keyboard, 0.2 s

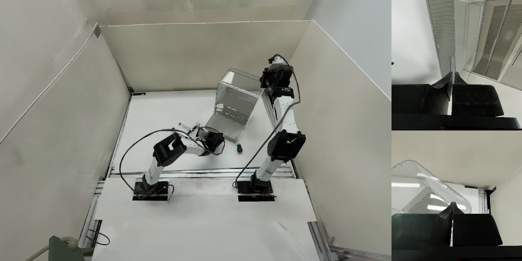R 367 604 718, -13 27 95, 99 -1 13, 0. L 145 896 514, 25 48 84, 26 -87 42, 6. Camera 954, -2 85 52, 100 2 0

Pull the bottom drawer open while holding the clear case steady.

R> r3 s1 L> s1 z11
